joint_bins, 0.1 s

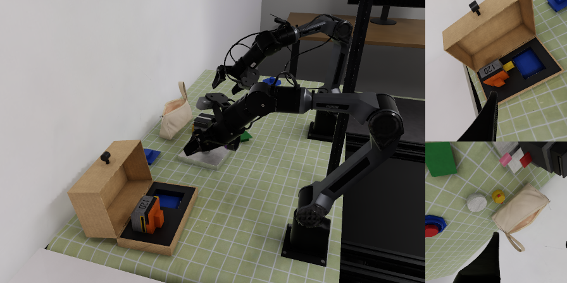R joints 40 89 -73 -31 54 -77, 349 -124 219, 61 -6 -79, 63 64 43, 80. L joints 2 60 -51 -3 43 32, 284 311 245, 73 -3 -68, -31 -90 -30, 80. Camera 0 1059 745, 27 -81 -52, -95 -32 0

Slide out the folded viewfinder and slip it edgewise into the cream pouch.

134 133 124 124 129 121 205 127 126 128 129 131 128 207
